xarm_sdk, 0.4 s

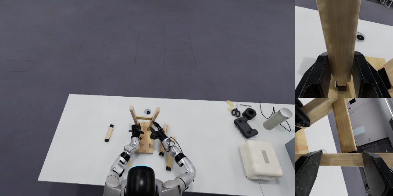R 416 -58 156, 80 59 -10, 33 -29 90, 50. L 456 46 79, 95 -5 -30, 1 -98 20, 21. Camera -97 -5 1207, 57 -1 -82, 2 -100 3
right.set_servo_cartesian([415.6, -57.8, 156.2, 96.4, -25.2, 124.0])
right.set_gripper_position(501)
left.set_servo_cartesian([455.9, 46.4, 78.9, 146.6, -68.9, 32.4])
left.set_gripper_position(213)

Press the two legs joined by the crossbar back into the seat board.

right.set_servo_cartesian([416.2, -58.8, 152.8, 98.9, -43.4, 113.2])
right.set_gripper_position(499)
left.set_servo_cartesian([455.8, 46.4, 78.8, 146.8, -68.9, 32.1])
left.set_gripper_position(0)
